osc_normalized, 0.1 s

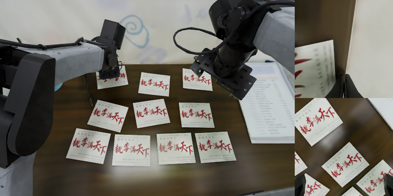R 322 -247 144, 16 -19 -97, -73 -68 1, 98. L 515 60 17, 59 7 -81, 80 8 59, 3. Camera 59 -3 554, 49 -10 -87, -11 -99 5

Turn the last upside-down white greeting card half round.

[0.000, 0.000, 0.000, 0.000, 0.000, 0.000, -1.00, -0.022, 0.001, 0.003, -0.005, 0.032, 0.001, 0.95]
